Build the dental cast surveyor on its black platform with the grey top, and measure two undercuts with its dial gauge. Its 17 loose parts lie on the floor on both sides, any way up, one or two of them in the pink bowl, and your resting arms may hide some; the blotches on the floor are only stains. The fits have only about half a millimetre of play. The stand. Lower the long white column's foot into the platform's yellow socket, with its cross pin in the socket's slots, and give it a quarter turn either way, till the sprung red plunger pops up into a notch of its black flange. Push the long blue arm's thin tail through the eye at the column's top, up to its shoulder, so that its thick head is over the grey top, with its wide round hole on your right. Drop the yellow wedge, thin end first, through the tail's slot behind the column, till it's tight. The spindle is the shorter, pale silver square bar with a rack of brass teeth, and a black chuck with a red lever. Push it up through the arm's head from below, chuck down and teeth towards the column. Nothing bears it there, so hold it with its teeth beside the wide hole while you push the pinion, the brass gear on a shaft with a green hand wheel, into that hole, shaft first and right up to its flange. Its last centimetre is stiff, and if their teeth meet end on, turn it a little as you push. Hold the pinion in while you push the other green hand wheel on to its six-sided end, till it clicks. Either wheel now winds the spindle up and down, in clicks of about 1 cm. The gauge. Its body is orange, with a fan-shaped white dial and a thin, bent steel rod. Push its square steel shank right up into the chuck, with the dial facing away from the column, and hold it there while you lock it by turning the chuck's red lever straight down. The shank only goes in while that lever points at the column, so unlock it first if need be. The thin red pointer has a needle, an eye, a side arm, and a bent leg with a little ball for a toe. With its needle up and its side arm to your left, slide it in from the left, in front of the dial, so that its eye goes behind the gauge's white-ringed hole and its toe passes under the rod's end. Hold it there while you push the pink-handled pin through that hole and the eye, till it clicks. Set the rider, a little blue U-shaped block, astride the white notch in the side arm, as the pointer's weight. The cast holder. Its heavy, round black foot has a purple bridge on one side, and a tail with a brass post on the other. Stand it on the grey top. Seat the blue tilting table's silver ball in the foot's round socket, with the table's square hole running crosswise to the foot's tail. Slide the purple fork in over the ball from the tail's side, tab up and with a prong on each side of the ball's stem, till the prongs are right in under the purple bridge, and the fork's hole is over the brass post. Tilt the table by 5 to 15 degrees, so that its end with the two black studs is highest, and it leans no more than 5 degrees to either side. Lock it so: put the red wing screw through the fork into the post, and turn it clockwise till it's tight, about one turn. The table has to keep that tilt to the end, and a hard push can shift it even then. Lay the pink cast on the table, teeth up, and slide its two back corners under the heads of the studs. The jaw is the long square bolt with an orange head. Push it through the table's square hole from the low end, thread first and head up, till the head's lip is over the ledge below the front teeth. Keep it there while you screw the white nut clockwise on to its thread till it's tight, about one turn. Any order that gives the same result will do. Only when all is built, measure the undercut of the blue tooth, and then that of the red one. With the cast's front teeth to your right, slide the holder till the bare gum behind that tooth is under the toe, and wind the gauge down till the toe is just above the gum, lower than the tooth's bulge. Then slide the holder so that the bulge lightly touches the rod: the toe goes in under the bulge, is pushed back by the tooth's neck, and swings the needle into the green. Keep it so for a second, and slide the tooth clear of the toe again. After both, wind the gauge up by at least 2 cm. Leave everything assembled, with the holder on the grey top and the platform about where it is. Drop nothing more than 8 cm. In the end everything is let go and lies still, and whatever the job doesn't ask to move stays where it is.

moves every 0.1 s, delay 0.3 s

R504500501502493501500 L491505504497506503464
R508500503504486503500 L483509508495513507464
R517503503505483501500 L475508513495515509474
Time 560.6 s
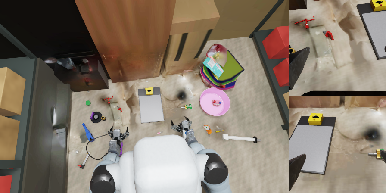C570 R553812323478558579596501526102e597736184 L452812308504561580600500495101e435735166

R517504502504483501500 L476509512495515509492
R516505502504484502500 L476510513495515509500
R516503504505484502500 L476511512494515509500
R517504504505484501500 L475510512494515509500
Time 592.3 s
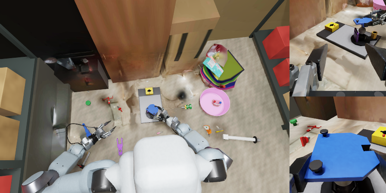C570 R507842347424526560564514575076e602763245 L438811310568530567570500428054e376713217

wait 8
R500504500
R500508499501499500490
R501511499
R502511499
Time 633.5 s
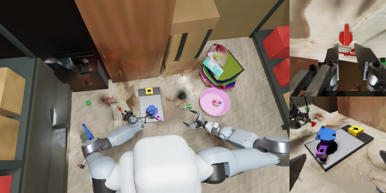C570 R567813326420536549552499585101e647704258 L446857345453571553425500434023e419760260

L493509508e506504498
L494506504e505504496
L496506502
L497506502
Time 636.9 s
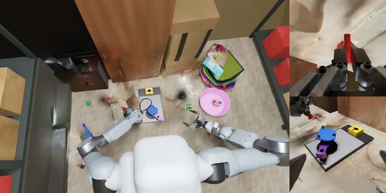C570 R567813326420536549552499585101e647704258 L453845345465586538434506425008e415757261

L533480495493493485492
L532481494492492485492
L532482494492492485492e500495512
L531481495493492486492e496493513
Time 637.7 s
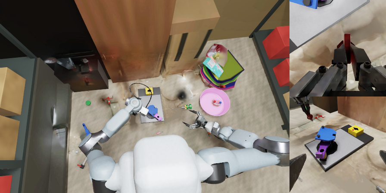C570 R567813326420536549552499585101e647704258 L481832338501599511457511410008e418757266

L527483495493493487492
L530484494492493486492
L531484493492492485492e499499501
L518491494495495491492e491492505
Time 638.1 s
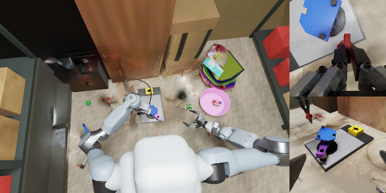C570 R567813326420536549552499585101e647704258 L496824334525597500470507405008e418756268

L514502499498497496492
L528506499497497494492
L529506496496497493492
L522514499497498497492e507499509
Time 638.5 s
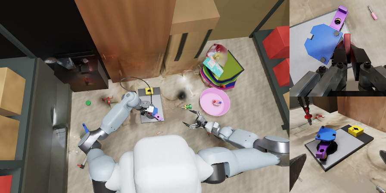C570 R567813326420536549552499585101e647704258 L504820332538592495478504402008e418756268

L519520502e507497513
L517521502
L514515501
L508513501
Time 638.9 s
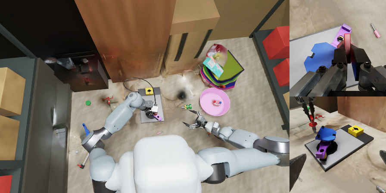C570 R567813326420536549552499585101e647704258 L515824332545589493482501402008e423757270

L505512501
L503512500e499497505
L503510499e497496506
L500508501
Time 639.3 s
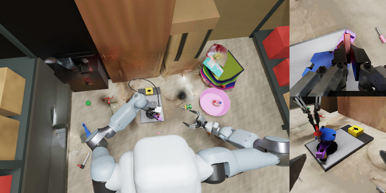C570 R567813326420536549552499585101e647704258 L520830332544589493482501402008e427758272

L501507502
L503507501
L503506500
L502505500
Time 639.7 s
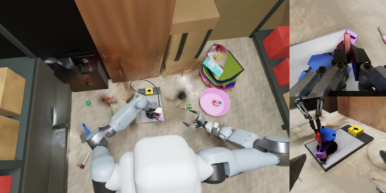C570 R567813326420536549552499585101e647704258 L521834332544589493482501402008e427757274

L501503500
Le497497502
Le497497502
hold
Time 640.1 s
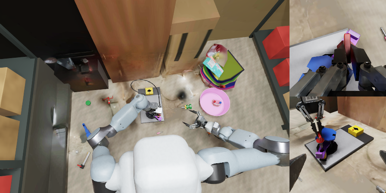C570 R567813326420536549552499585101e647704258 L522836332544589493482501402008e428758274

L499499501
hold
hold
hold
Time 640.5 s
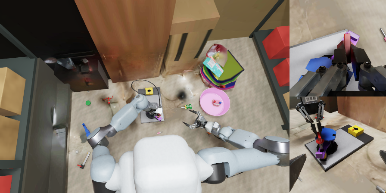C570 R567813326420536549552499585101e647704258 L522836332544589492482501402008e428757274

hold
L500504501500499499492
L500509501
L499514499
L501515498
L501514498
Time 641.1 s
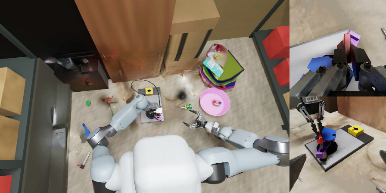C570 R567813326420536549552499585101e647704258 L522837333545589493482501402008e428757274

L500513498
L500511498
L500507498
L499508498
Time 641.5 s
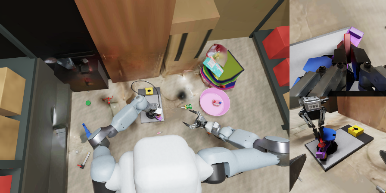C570 R567813326420536549552499585101e647704258 L522842333545589493483501401008e430758274

L499510498
L499512498e499498502
L497514497e498498503
L494514496
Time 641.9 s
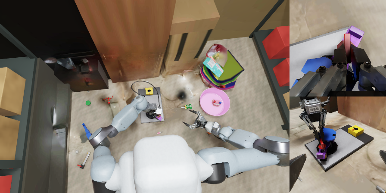C570 R567813326420536549552499585101e647704258 L523843333546589493482501402008e430758274

L493513495
L492513495
L492513496
L492513496
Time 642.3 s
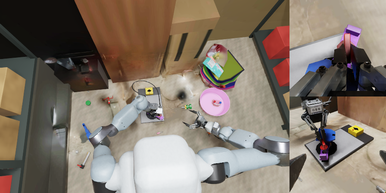C570 R567813326420536549552499585101e647704258 L524843334547588493482502402008e430758275

L491513496
L491513496
L492513496
L491513496
L491513496
L491513496
L491513496
L491513496
L492508496499496502492
L493504497499494502492
L493500498499494501492
L494497499499494501492
L497494500500494500492
L500491501500495499492
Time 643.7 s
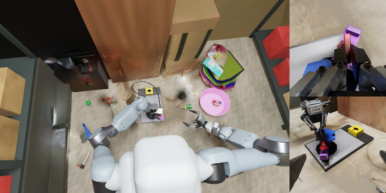C570 R567813326420536549552499585101e647704258 L524843333547588495487502401008e430758274

L501489501500495499492
L502489502500494499492
L502493500500497499492
L502498499
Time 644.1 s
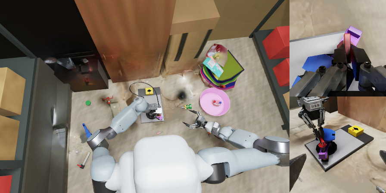C570 R567813326420536549552499585101e647704258 L523841334547588498495501400008e428759271

hold
hold
hold
hold
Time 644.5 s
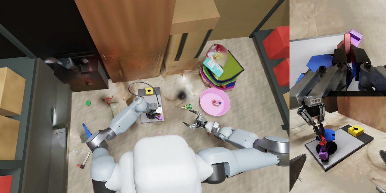C570 R567813326420536549552499585101e647704258 L523838334547588501499501400008e427759270

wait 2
L500502497500501501492
L500505496500501502492
L501509497
L501512499
L499513500
L499511500
L499509500
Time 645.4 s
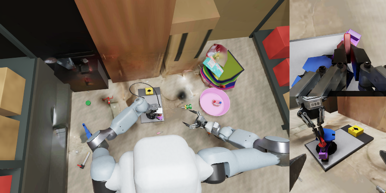C570 R567813326420536549552499585101e647704258 L524840333547589500498501400008e428760270

L500508500
L499509500
L500509500
L499507500
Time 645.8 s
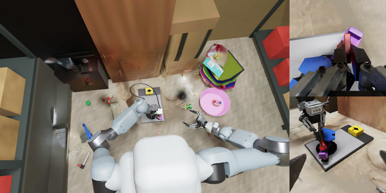C570 R567813326420536549552499585101e647704258 L524844333546589500498501400008e430760270

L499503500
hold
hold
hold
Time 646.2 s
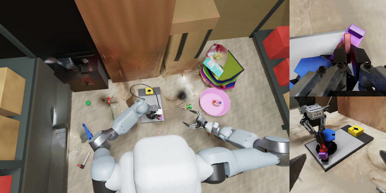C570 R567813326420536549552499585101e647704258 L524847333546589500498501400008e430761270

L500501500501501501514
L500501500501501501509
L500500501500500500507
L500499502
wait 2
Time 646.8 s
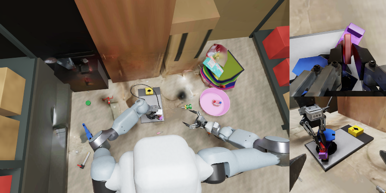C570 R567813326420536549552499585101e647704258 L524847333546589500497501400016e430760270

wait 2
L495490501
L490481500
L484472494501495498500
L482467485502491497500
L485476472503487495500
L492483467504484493500
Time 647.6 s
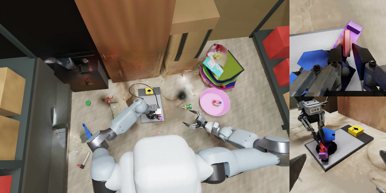C570 R567813326420536549552499585101e647704258 L521842333546589501499501400016e427760267

L493492466502483492500
L491495473502483493500e498507430
L487499482503482494500e505505434
L487501486503481493500
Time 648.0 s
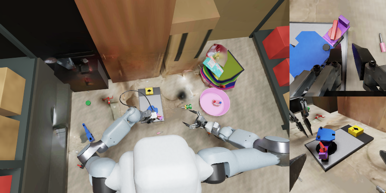C570 R567813326420536549552499585101e647704258 L515834324551585515520505402016e416761248

L486506492502482493500
L485510497502482493500
L484514505502482493500
L482519508502482494500
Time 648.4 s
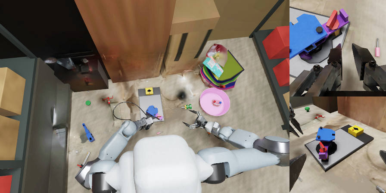C570 R567813326420536549552499585101e647704258 L510834319552579533545507411016e418762224

L481522515502482495500
L484523515501485495500e526506487
L487519514501489496500
L488516512500491497500
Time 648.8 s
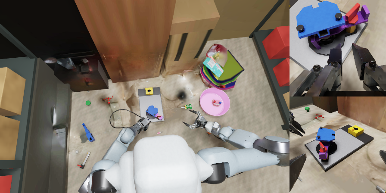C570 R567813326420536549552499585101e647704258 L504839323549571550567506426016e425763211

L491513510500492498500
L493511508500494499500
L495509507500496499500e501502504
L495507507501496499500e497501505
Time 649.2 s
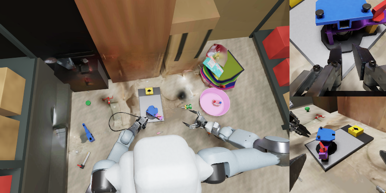C570 R567813326420536549552499585101e647704258 L500845329545568559578503437016e432765208

L496505505501497499500
L498506503500498499500
L497505505500497499500
L496504506500497499500
